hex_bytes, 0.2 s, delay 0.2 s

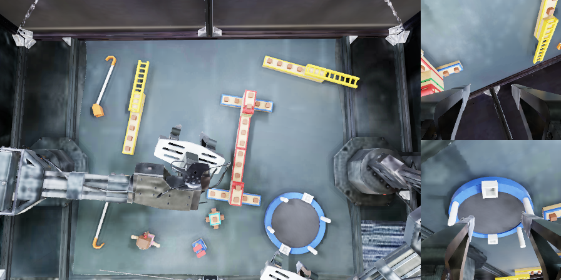R 193 753 -231, 11 97 24, -89 -1 46, 53. L -54 669 93, -9 82 57, -92 -29 28, 49. Camera 853, -1 99 11, 100 1 0

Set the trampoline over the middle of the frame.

8177FC84680080080020C80080080080080080030F
